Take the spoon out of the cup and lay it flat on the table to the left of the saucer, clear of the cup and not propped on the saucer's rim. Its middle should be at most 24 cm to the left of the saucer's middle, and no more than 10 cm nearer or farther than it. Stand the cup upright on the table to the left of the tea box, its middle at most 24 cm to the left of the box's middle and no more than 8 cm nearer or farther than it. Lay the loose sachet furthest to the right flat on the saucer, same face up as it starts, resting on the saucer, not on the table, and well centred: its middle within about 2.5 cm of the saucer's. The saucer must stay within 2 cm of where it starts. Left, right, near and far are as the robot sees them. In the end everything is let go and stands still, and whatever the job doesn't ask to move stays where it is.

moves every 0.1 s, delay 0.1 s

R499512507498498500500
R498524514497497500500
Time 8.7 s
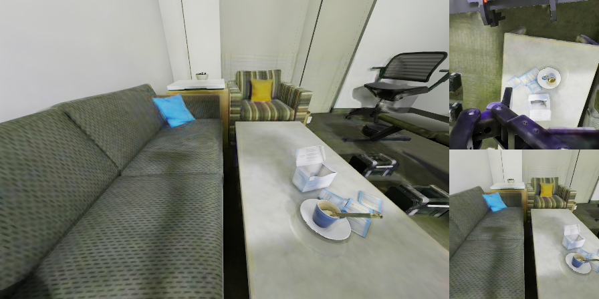C533 R593436243513599507401513494088e637376131

R496536521495495500500
R496544526494494499500
R496547528494493499500
R498535523495494499500
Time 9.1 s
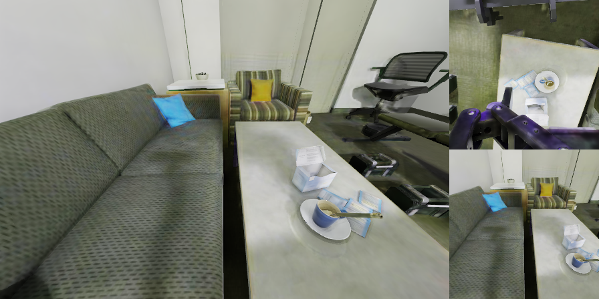C533 R592445248512599504401513490088e635373137

R499534523496494499500
R500534525496494499500
R501538528496493499500
R502531523496494499500
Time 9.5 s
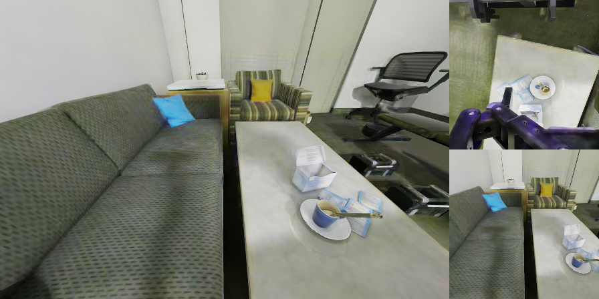C533 R590455254512599499402512485088e632367147

R502533523496494499494
R501535525496494498494
R500538528496493498500
R500530524496494499500
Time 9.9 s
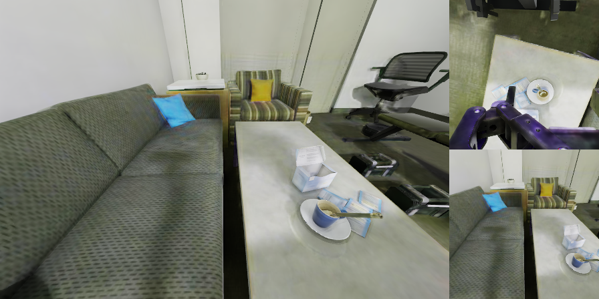C533 R590466259513599495403512480081e629363158

R499531526495494499500
R498532528495493499500
R497536531495493499500
R498530526496494499500
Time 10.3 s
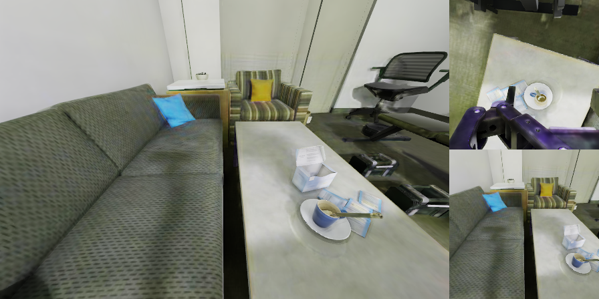C533 R589476264514599491404511476082e626360171

R498532527496494499500
R497534529496493499500
R497538531495493499500
R497531526496494499500
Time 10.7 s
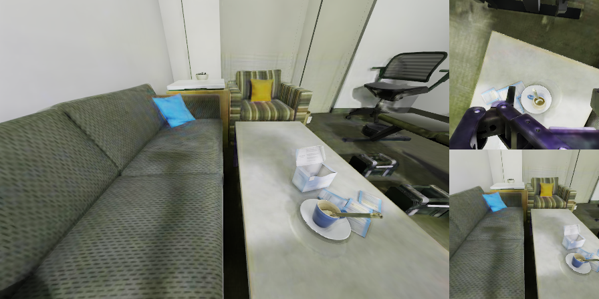C533 R588485270515598488405511471082e623360184

R497533527495494499500
R497535529495493500500
R496539531495493500500
R497531527496494500500
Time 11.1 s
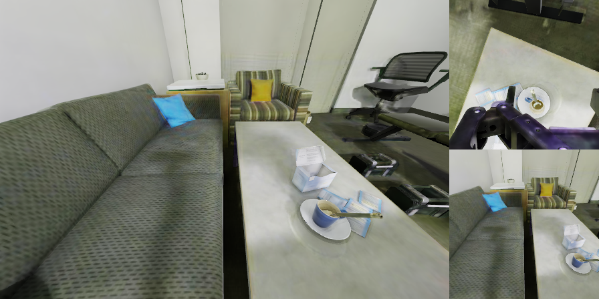C533 R587495276516597483406510466082e621362199

R498534527496494500494
R498536529496493500494
R498540531495493499500
R498532526496494499500
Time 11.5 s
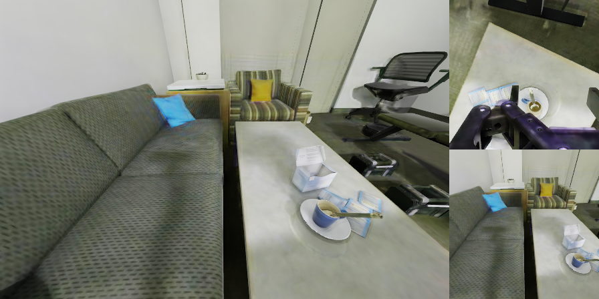C533 R586505282517596480408508461075e619367212

R497535528495494500500
R497537529495493500500
R497541531495492500500
R499533525496493499500
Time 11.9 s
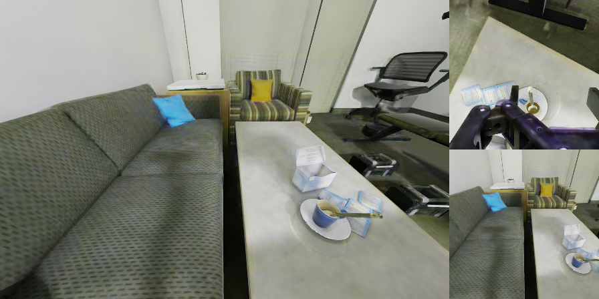C533 R585515288518595476410506457075e617373224

R499536525495493499500
R498537526494492499500
R498540528493492498500
R499532522494493498500
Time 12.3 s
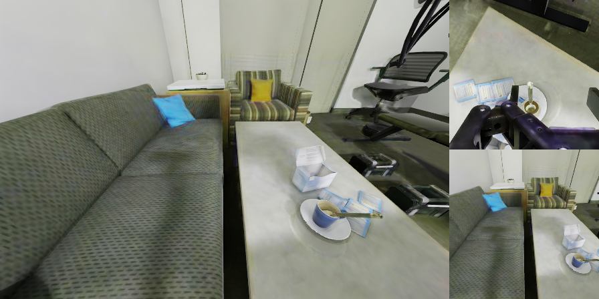C533 R584525294519594473413504452075e615382235

R499535522493493498495
R500537522492492497495
R500540525492490497500
R500533521493492497500
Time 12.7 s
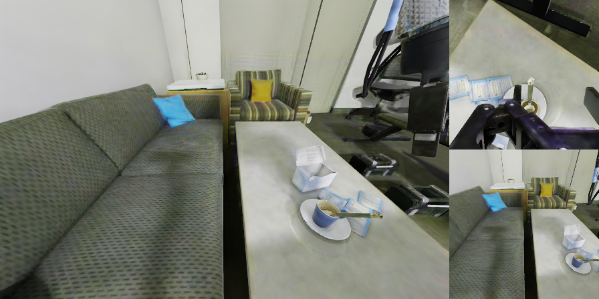C533 R583536299521593468415501447070e613392244

R500536521495494498500
R500539520497496498500
R500542522498497498500
R501534518499497497500
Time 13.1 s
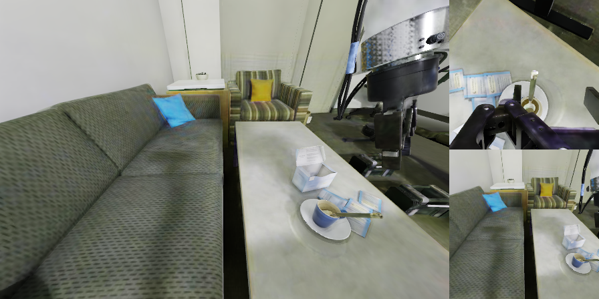C533 R582546304522591466417499444070e611403251

R501537515499497497500
R502539513499497497500
R502539512500497498500
R502533510500497498500
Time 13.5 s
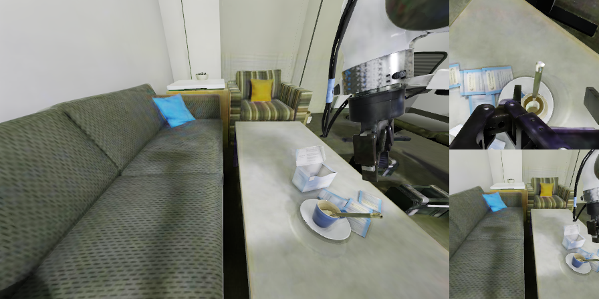C533 R582557307522591465417499444070e609413255

R502530509500497498500
R502526508501497499500
R502523508501497499500
R502520507501497499500
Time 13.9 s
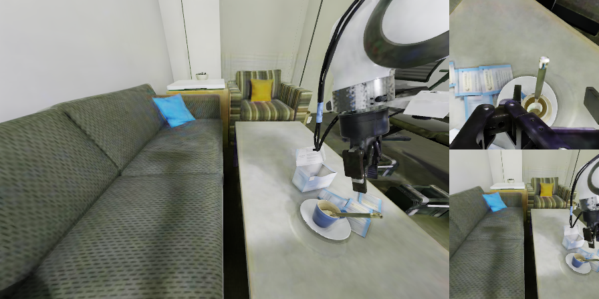C533 R582566307523590464417499444070e608421257

R502518507501497499500
R502514507501497499500
R503512506502497499495
R503512506502497499495
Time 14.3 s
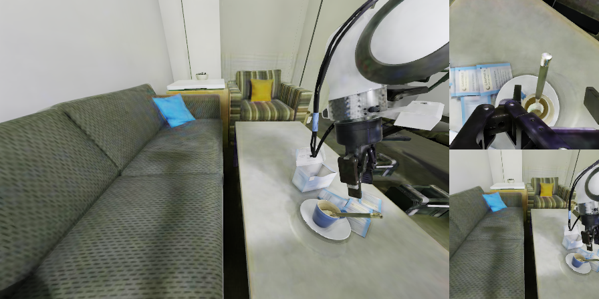C533 R582570308523590464417498444070e608425258

R503512506502497499500
R503513505501497499500
R503510505501497499500
R503508505501497499500
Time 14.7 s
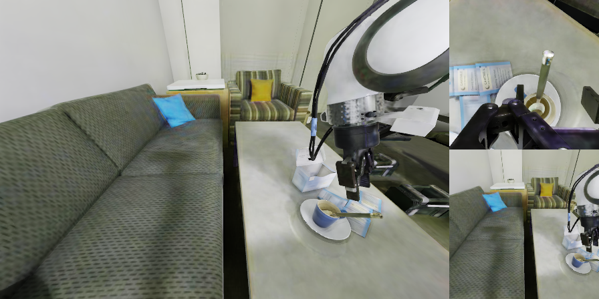C533 R582572308523590464417498444065e607427258

R503505505501497499500
R503503505501497499500
R503502505501497499500
R503502504501497498500
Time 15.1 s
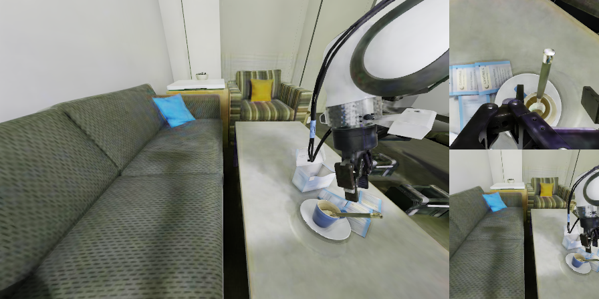C533 R582573308523590464417498444065e607428258

R503502503
R502502502
hold
hold
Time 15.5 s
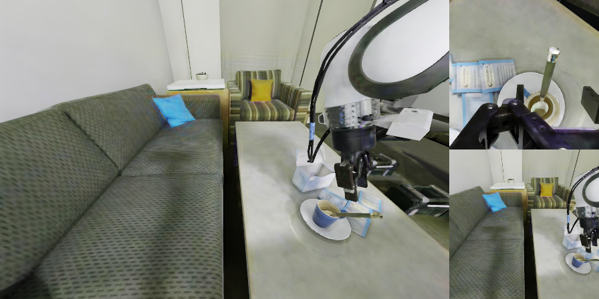C533 R582574309525590465419500442065e606428258

hold
hold
hold
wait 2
R501514494500504501485
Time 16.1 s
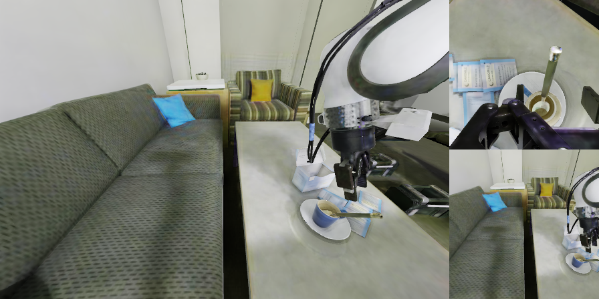C533 R583574309525590466419500441065e606429258

R503528489500507501485
R502528490500508501488
R503534488500508501491
R503536489501507501492
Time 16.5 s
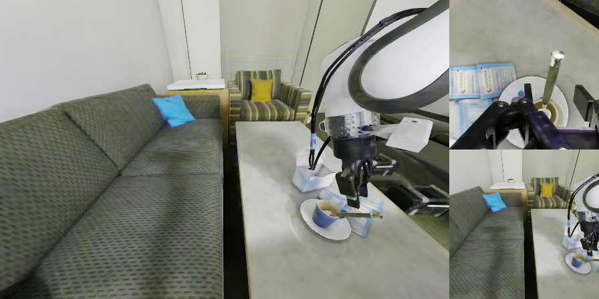C533 R584579307525590464418500443050e606432259

R501532491501506501489
R500528492501505501500
R498518496501505501500
R497510499502504501500
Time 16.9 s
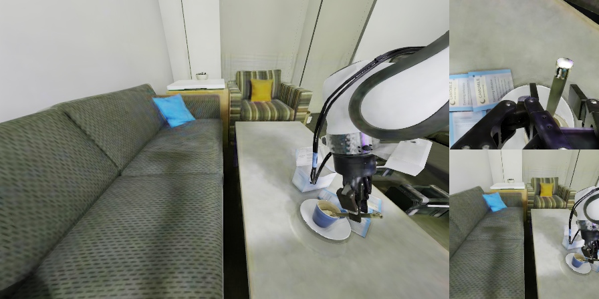C533 R586588303524590463417500444039e607437259

R496504501502504501500
R496501502502504501500
R496500501501504501461
R496500501501504501461
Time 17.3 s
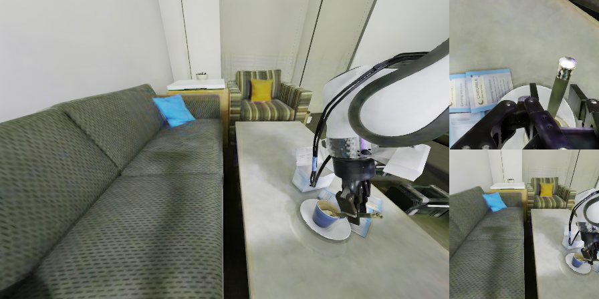C533 R586590303524590464417500445037e607439259

R497500500501504501464
R497500499500503501475
R498500498500502501485
R499500498500501500487
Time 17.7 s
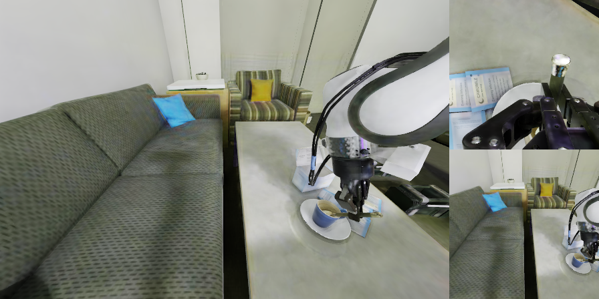C533 R585590304523590464415500447013e607439259

R500500498500501500487
R500499498500500500487
R503483494
R505466490
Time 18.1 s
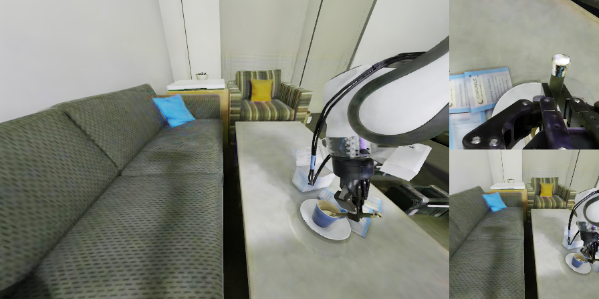C533 R585590304522591464415500448013e607438259

R509443484
R512422478
R511433480
R497447479505500504490
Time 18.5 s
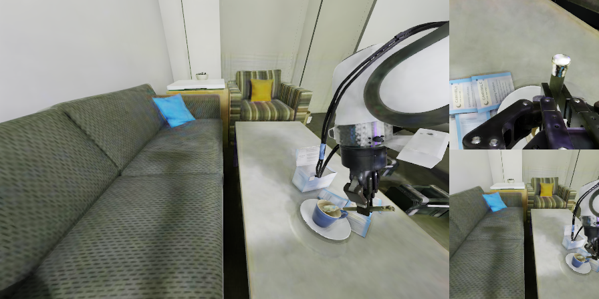C533 R587579303522591465415501448013e608428258

R483464478510500507490
R468484479515500510490
R461495480517499511490
R468499484514498508490
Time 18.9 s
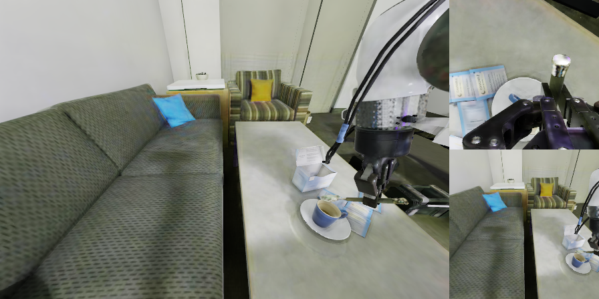C533 R581571300514596475414499449013e609415255

R467504487516498508490
R466507492518498509490
R475505495516497507490
R477514495515497506490
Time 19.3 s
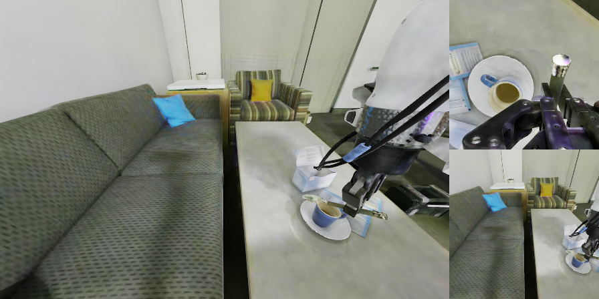C533 R569574298502600491414498450013e605413254

R477523497515497506490
R477527499514497506490
R480537498513497505490
R482543498512497505490
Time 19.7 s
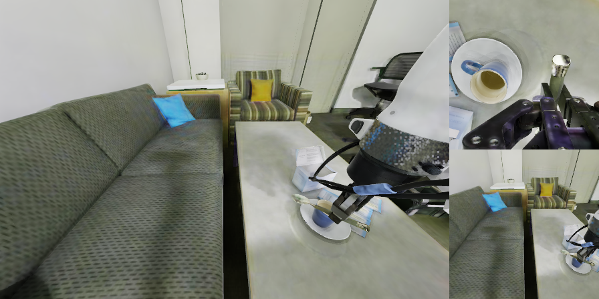C533 R562580297494600506414498450013e597418252

R484548501512497505490
R486542504510497504490
R486545506510497504490
R486544507510498504490
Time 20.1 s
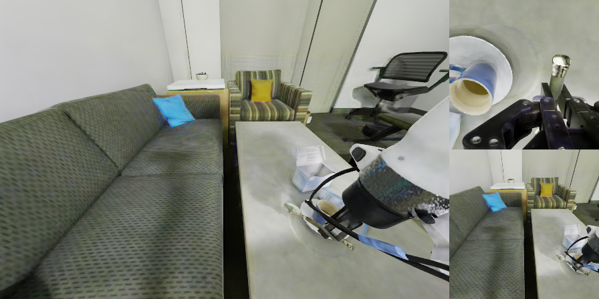C533 R559591295489598516414499449013e588430250

R486543507510498504490
R487535505508498503490
R488532505507498502490
R489527505505498502490
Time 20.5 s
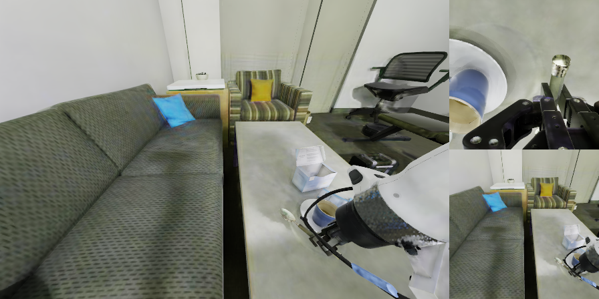C533 R557601295484596524414499449013e583443248

R490524506505498502490
R491522505504498501490
R493518504503498501490
R493516503502498500490
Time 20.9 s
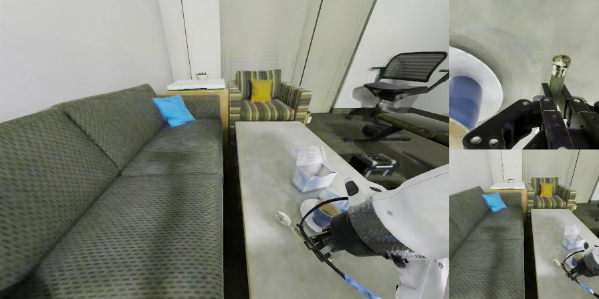C533 R556607296482594528414499449013e582450247

R493514502
R494514502
R494514501
R495514501
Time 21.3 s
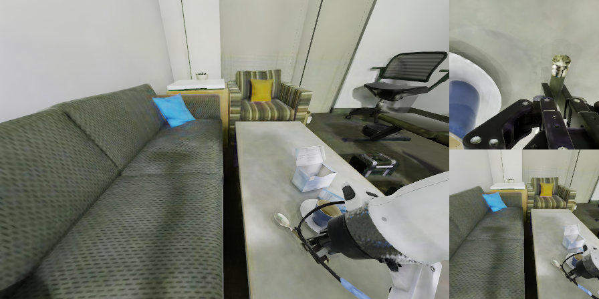C533 R556610297482594529414499449013e582454246

R495512500
R495509500
R495507500
R495505500
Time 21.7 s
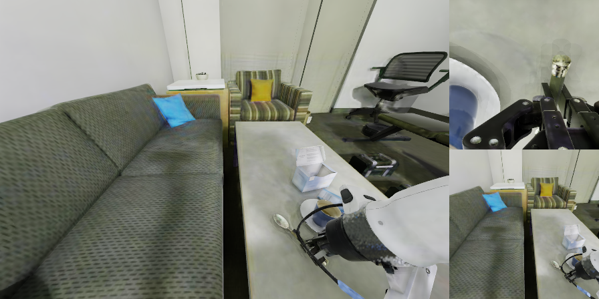C533 R556612297481594529414499449013e582456246

R496505500
R496505499
R497505499
R498504499
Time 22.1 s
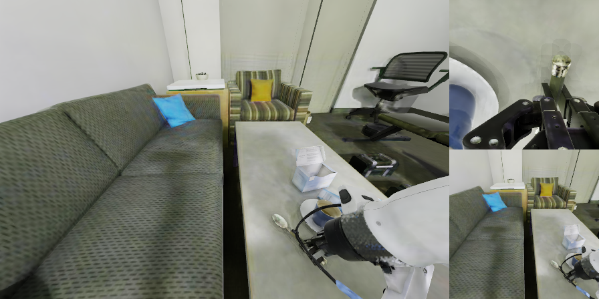C533 R555612297481594529414499448013e582457245

R499502500
hold
hold
hold
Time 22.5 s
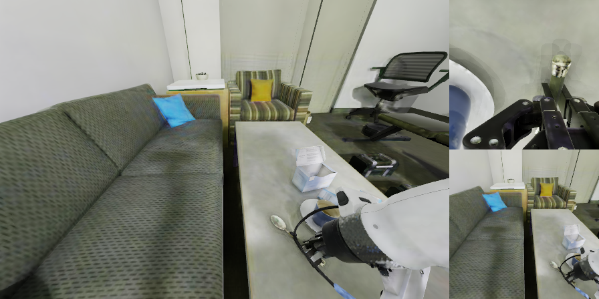C533 R554613297481594529415500447013e582458245

hold
hold
R501499499500500500525
R500499499500500500525
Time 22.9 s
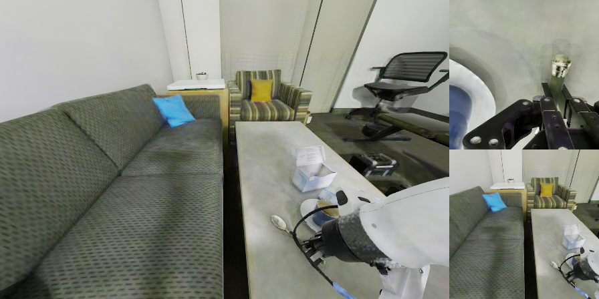C533 R554613297482594529415500448013e582458245

R500499499500500500524
R500498499500500500514
R501483500500499500508
R502468500499498499500
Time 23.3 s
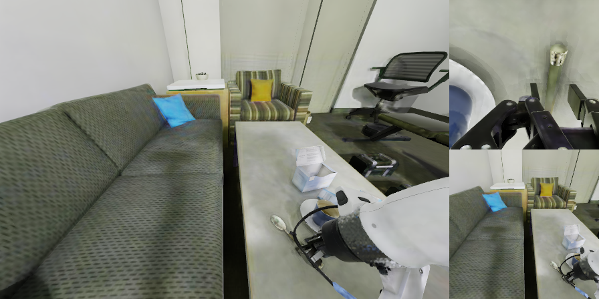C533 R554613297482594529415500448038e582457245

R507447503498495498515
R512431503497491497512
R526429509495488496524
R540433514493486496515
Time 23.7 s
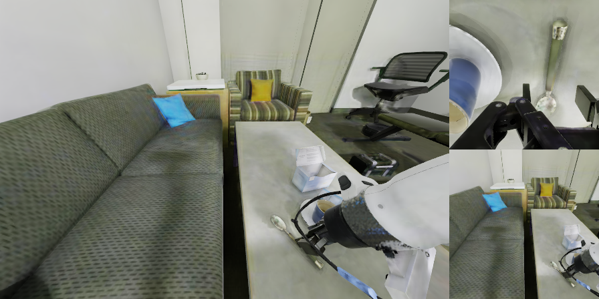C533 R554603300482594529416501445054e583448247

R549451518493488497524
R548468517494489498515
R540482513496491500507
R523491504497492500500
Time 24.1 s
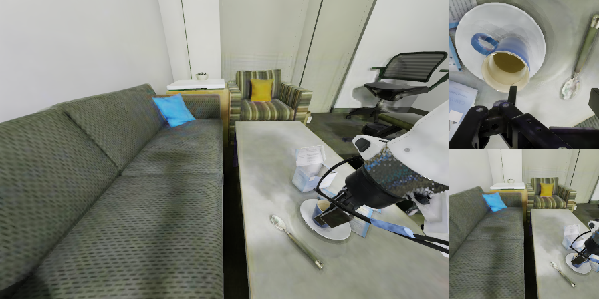C533 R568589308484596524421502439079e596433255

R513496501497493501506
R507497501498493501506
R506495504498494501505
R508495508499494501500
